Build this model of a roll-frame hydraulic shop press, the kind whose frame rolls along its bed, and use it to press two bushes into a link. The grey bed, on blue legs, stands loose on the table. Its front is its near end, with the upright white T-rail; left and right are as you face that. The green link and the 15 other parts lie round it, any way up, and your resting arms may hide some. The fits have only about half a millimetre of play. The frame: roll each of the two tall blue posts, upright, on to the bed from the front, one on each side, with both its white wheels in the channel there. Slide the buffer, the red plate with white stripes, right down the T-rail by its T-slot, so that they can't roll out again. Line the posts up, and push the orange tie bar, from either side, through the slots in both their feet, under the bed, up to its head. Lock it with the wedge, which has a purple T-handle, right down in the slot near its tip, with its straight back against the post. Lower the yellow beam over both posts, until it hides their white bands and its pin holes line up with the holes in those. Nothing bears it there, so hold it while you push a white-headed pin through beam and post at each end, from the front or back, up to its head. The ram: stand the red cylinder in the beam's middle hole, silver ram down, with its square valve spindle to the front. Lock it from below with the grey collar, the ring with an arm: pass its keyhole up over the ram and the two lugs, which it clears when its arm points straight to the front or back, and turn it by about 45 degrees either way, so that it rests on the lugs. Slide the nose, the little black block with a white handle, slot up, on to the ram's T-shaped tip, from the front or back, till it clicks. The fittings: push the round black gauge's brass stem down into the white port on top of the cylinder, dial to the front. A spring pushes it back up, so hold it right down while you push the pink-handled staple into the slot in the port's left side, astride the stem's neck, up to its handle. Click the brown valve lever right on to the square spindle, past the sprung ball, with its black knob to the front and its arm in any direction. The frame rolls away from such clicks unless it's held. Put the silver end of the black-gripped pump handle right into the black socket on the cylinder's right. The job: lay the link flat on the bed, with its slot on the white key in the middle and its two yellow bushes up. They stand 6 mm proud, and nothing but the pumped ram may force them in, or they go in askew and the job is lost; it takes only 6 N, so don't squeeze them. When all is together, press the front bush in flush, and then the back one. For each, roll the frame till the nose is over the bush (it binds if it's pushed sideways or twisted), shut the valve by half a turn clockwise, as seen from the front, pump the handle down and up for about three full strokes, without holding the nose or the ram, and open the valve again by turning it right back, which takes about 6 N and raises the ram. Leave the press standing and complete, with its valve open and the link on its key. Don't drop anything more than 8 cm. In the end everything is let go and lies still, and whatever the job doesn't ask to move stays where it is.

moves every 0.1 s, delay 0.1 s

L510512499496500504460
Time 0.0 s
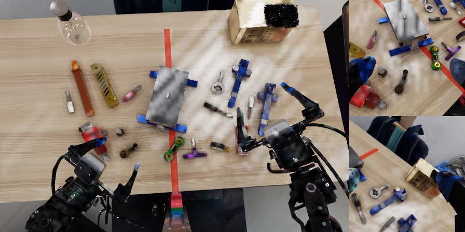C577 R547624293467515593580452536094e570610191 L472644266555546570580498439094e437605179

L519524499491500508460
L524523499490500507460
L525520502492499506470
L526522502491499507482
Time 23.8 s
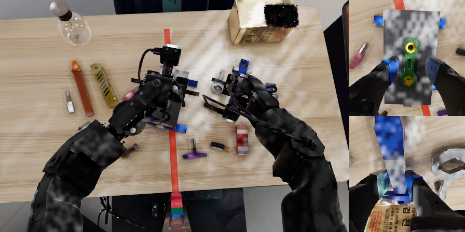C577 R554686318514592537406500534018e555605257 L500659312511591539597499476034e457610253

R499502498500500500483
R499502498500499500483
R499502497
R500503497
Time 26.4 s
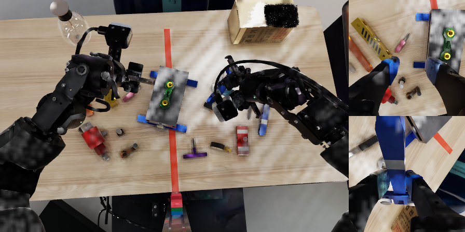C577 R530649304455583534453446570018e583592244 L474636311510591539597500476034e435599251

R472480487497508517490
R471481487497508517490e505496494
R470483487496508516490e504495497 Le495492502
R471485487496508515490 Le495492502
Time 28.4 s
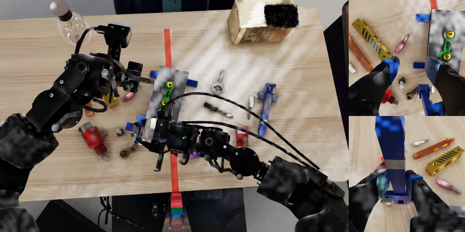C577 R475650278410536523523495597018e566615238 L474636311510591539597499476034e433595252

R497515501500500501490
R498510503
R499507505
R499506506e493504498
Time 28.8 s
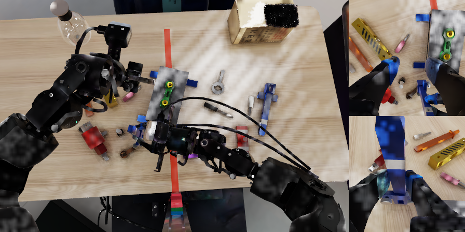C577 R475657278410536523523497597018e563617238 L474636311510591539597499476034e433595252

R499505505e493504498
R499500506
R500499508
R500499509
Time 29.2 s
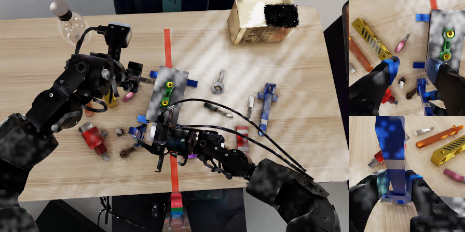C577 R475660277410537522522497597018e561618238 L474636311510591539597499476034e432595252

R500501510 Le498495501
R500498509 Le498495501
R499496507
R499494506
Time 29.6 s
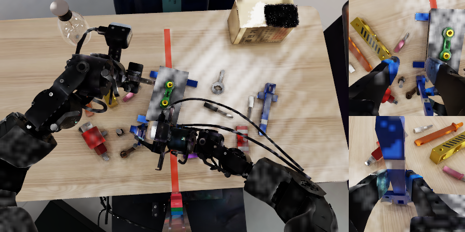C577 R475662278410537522523497597018e560618238 L474636311511592539597499476034e432594252

R499494506
R499494506
R499494506
R499496504
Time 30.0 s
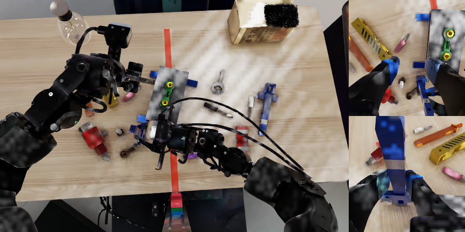C577 R475662279410537522523497597018e560618238 L474636311510591539597499476034e432594252

R499497503
R500498502
hold
hold
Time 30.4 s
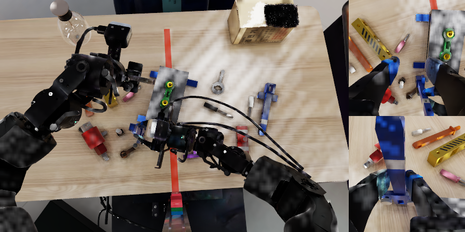C577 R475661280409536522523496597018e560618239 L474636311510591539597499476034e432594252

hold
R501500503500501500490
R503500506499503500490
R502500505
R501500505
R501500506
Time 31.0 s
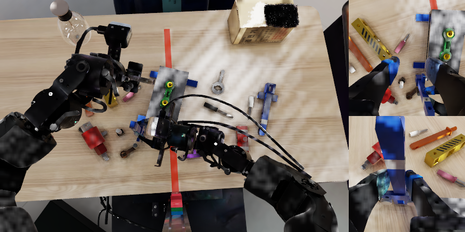C577 R475660281410535524525497597018e560618239 L474636311510591539597499476034e432594252

R501500507
R501500506
R502501506
R502501508
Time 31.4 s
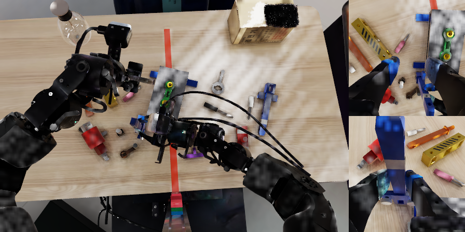C577 R475660283410536524525497597018e559617240 L474636311510591539597499476034e432594252

R502500507
R500499503
hold
hold
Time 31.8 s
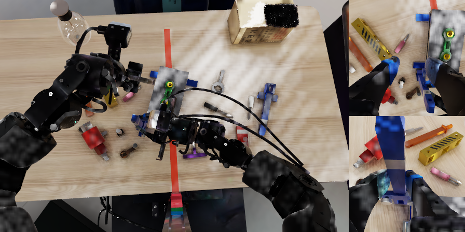C577 R476661285410536524525497597018e559617241 L474636311510591539597499476034e432594252

hold
R501499504
R502499506
R502499508
R502499509
R502499509
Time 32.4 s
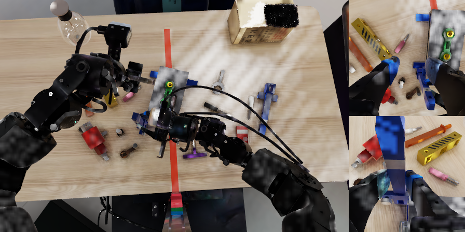C577 R476661287410537524525497597018e558617242 L474636311510591539597499476034e432594252

R502499509
R502499508
R502499508
R502500508
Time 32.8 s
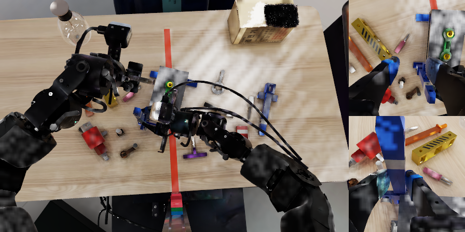C577 R477661290410537524525497597018e557616244 L474636311510591539597499476034e432594252

R502500508
R502500508
R501500505
R501500505
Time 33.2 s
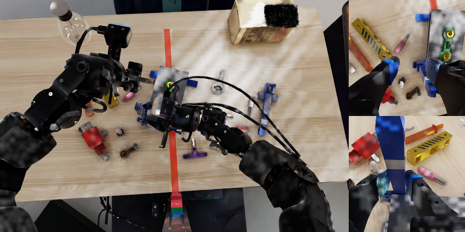C577 R478661293410536525525497597018e556615245 L474636311510591539597499476034e432594252

R501501506501499500490
R501501505e498495507
R501500505
R502500506
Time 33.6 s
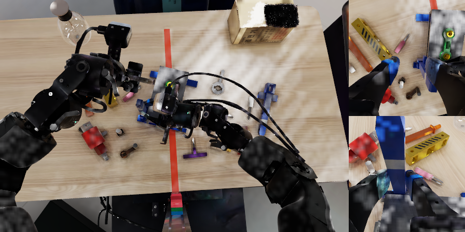C577 R479661295410536524524497597018e555614247 L474636311510591539597499476034e432594252

R502500508
R502501510
R502500509
R501500503
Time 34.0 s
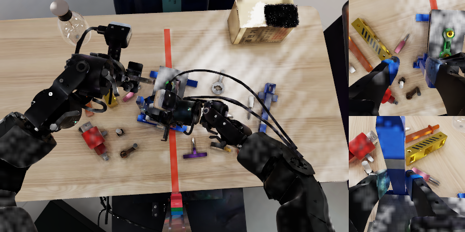C577 R479661297410536524524497597018e554614249 L474636311510591539597499476034e432594252

hold
hold
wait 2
R501501501500500499515
R500501501500500499515
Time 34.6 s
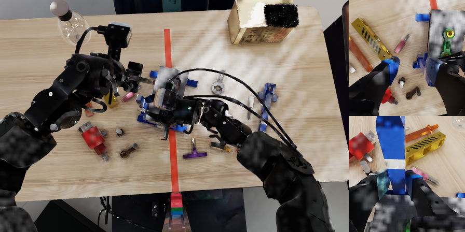C577 R479661298410536524524497597019e553613249 L474636311510591539597499476034e432594252

R500501500500500499513
R500502498
R500502498
R500502498
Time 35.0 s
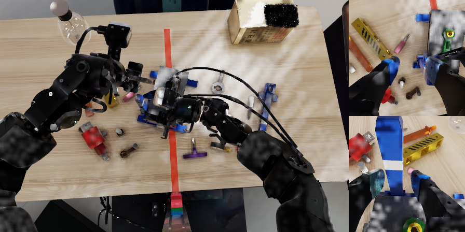C577 R479660299410536525525496597032e554613249 L474636311510591539597499476034e432594252

R500502498
R514496495
R527490491
R526492493
R523494492504497495500
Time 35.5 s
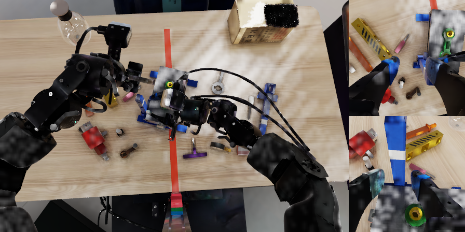C577 R485658297410537524525496597032e560612247 L474636311510591539597499476034e432594252

R522493489507493491500
R524494491509491487500
R523496492510491485500
R521497493510490485500
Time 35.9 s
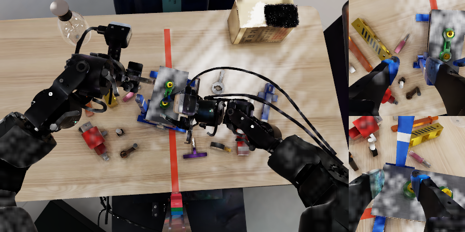C577 R495657293414548521513482597032e569608245 L474636311510591539597499476034e432594252

R522498493510490485500
R524499495510490485500
R525500495510490485500
R527501496509490485500
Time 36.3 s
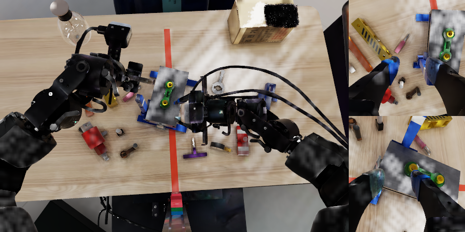C577 R503657292422560517497468595032e575603245 L474636311510591539597499476034e432594252

R527502495509490485500
R528502497509490485500
R528503496508489485500
R529504498508489485500
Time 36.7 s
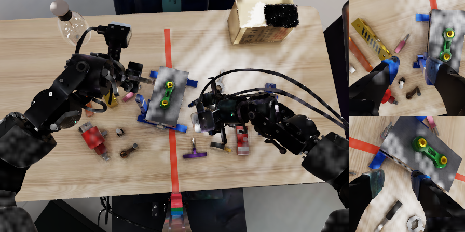C577 R514659290434573516476459588032e580598245 L474636311510591539597499476034e432594252

R529504498508490485500e508493493
R530504498508490485500e508495492
R529504498508490487500
R531506498507490486500
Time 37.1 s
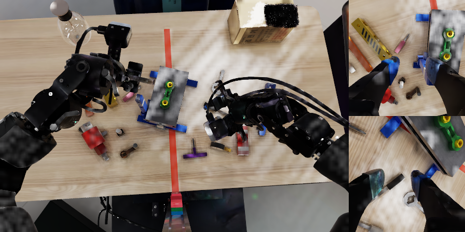C577 R528662290450585517452456576032e583594243 L474636311510591539597499476034e432594252

R532506500507490485500
R532505501507489485500
R532505501507489485500e504499492
R532506502507490485500e504502491
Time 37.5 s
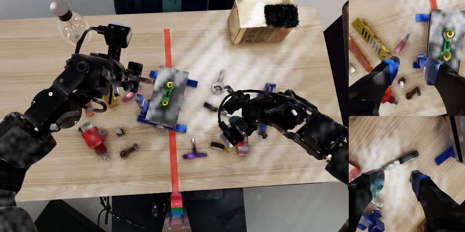C577 R540664291465591520434460563032e585591242 L474636311510591539597499476034e432594252

R530507500506491486500
R531509499505490486500
R533509500505489485500
R533508503505489484500
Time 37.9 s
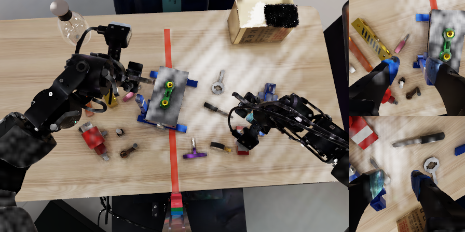C577 R552667292480595526418470548032e586591239 L474636311510591539597499476034e432594252

R534508503505490484500e501505492
R520504502503494491500e500509491
R516506499502497494500
R518507499502495492500
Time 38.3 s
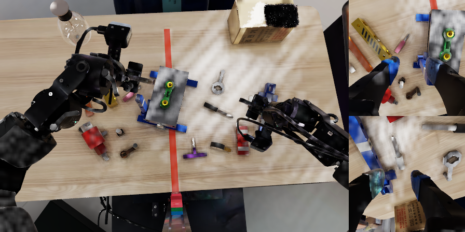C577 R562669294494595531408482535032e587592238 L474636311510591539597499476034e432594252

R520507501502494490500
R513504500501496494500
R510503501502497495500
R510502503502497495500
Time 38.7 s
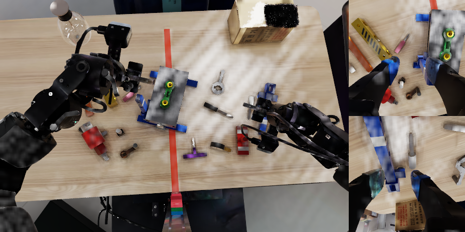C577 R568671295501594534405490529032e587592237 L474636311510591539597499476034e432594252

R511503501501497495500
R509503501501497496500
R508502502502497496500
R508502502502497496500
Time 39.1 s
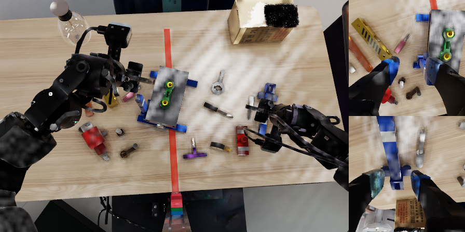C577 R572672296505593537403496524032e587592237 L474636311510591539597499476034e432594252

R508503501501497496500
R506502501501498497500
R503501500
hold
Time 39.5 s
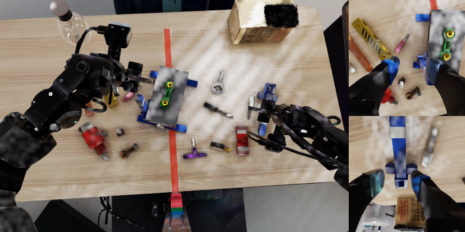C577 R574673296508592539402499522032e587592238 L474636311510591539597499476034e432594252

hold
hold
R501510503500500499500
R503517506
R502518504
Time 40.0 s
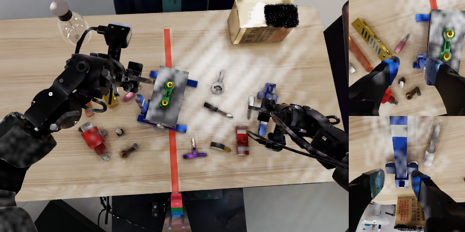C577 R575676298509592539402500522032e586594238 L474636311510591539597499476034e432594252

R501515503499501499500
R501513503
R500512503
R501509502
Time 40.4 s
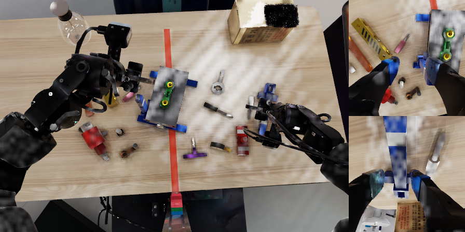C577 R575681299510592539403501523032e583597241 L474636311510591539597499476034e432594252

R501508501
R500507502
R501508502
R501508502
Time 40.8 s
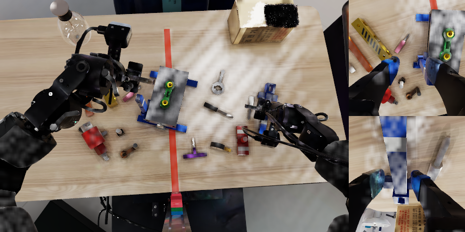C577 R576683300510592539403501523032e581599242 L474636311510591539597499476034e432594252

R501506501
R500503500
R499502500
R499501500500499500468
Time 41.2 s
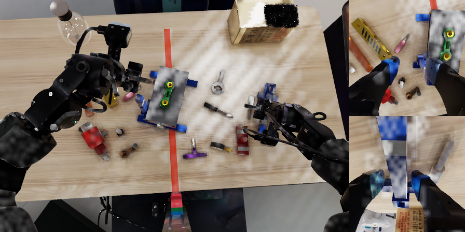C577 R576685301510592539403501523032e580600243 L474636311510591539597499476034e432594252

R499501500500499500468
R500501499500500500482
R500501499500500500484
R500501499500500500484
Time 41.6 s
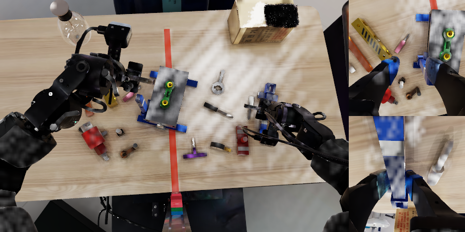C577 R576685301509592539402501522018e580599242 L474636311510591539597499476034e432594252

R500501499499500500484
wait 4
R499485500499502502490
R498470500499504504490
R496463502498508509490
R493465504498511513490
R490468504498512515490
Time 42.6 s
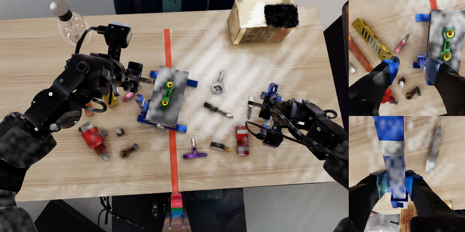C577 R575677299505594533405495530018e584595241 L474636311510591539597499476034e432594252

R489470502497512515490
R487471500497511515490
R485472499497511515490
R483474497496511516490
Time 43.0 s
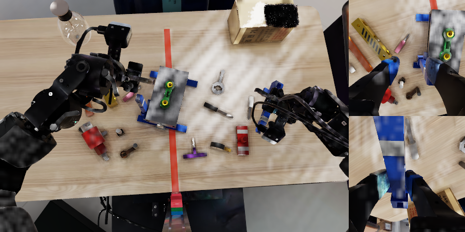C577 R570667297490596526414479546018e587591239 L474636311510591539597499476034e432594252

R482475496496511516490
R480476495496510516490
R479479493496510516490
R477482490495510516490
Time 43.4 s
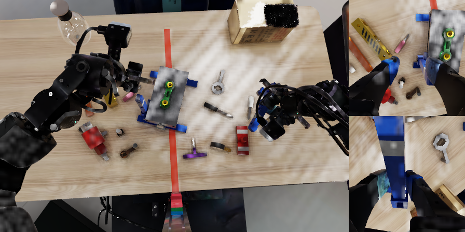C577 R562658295473594522429465561018e589588236 L474636311510591539597499476034e432594252

R477484488495510516490
R475485488495509516490
R475487487494509515490
R474489487494509515490
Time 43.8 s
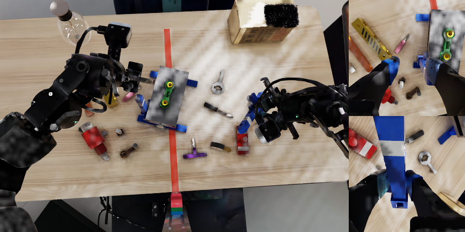C577 R550652289453586518450457575018e591588232 L474636311510591539597499476034e432594252

R473491486494508516490
R472494485494508516490
R471495485493508516490
R469497485493508517490e501498498
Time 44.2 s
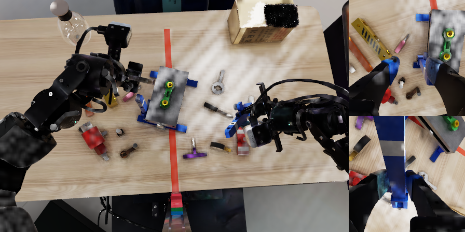C577 R539650282437576517470457585018e591589229 L474636311510591539597499476034e432594252

R468499486494508517490e501499500
R470503485493507515490
R468502487492507516490
R466505487492507517490
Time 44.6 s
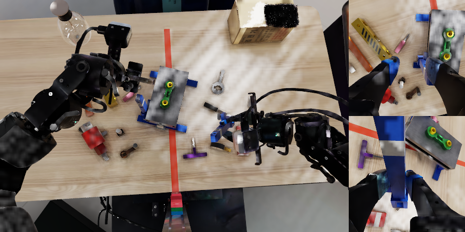C577 R528650278424562519491462592018e591591229 L474636311510591539597499476034e432594252

R465508487492507517490
R466513487490507516490
R467515488490507516490
R468517491490507516490
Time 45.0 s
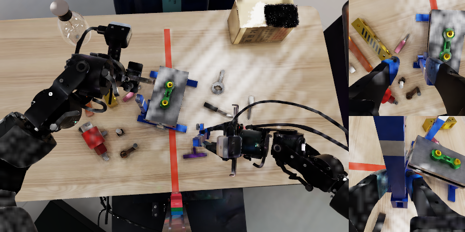C577 R516653273415549519505471596018e587597228 L474636311510591539597499476034e432594252

R470517492490507516490
R480512496494505511490
R484511498495504508490
R485510500495504508490
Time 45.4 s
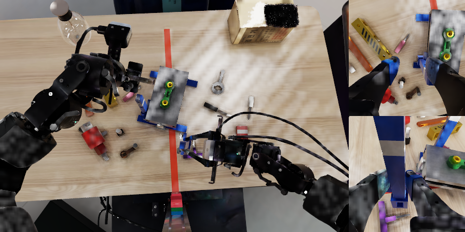C577 R506660270410537521517485597018e581606228 L474636311510591539597499476034e432594252

R485510500495503508490
R488508500496503507490
R493503501498502504490
R495502503498501503490
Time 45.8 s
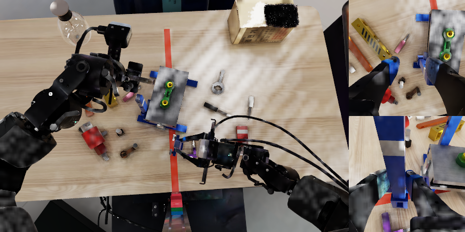C577 R502664270408532523522493597018e577611229 L474636311510591539597499476034e432594252

R497501506499501504490
R497502507499502504490
R497500506
R499497507
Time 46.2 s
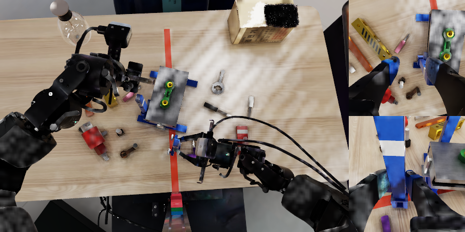C577 R501666270408530524524496597018e574613230 L474636311510591539597499476034e432594252

R500495509
R501495511
R500496508
R500496505
